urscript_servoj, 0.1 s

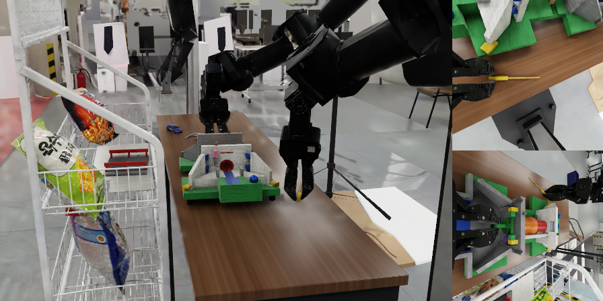R joints -31 -46 44 -69 -19 -6 65, 454 -187 65, 7 80 -60, 100 -9 0, 7. L joints -74 47 -106 -113 16 34 -45, 327 91 31, -12 -30 -95, -92 40 -1, 8. Camera 698 1046 438, -20 -94 -29, -98 21 0
servoj([-0.5387, -0.8102, 0.7599, -1.2079, -0.3350, -0.0997, 1.1318]) # right
rq_move(234) # right
servoj([-1.2830, 0.8151, -1.8497, -1.9652, 0.2870, 0.5971, -0.7816]) # left
rq_move(232) # left

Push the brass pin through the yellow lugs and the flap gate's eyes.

rq_move(255) # right
servoj([-1.2980, 0.8365, -1.8268, -2.0363, 0.3199, 0.6763, -0.7681]) # left
rq_move(255) # left
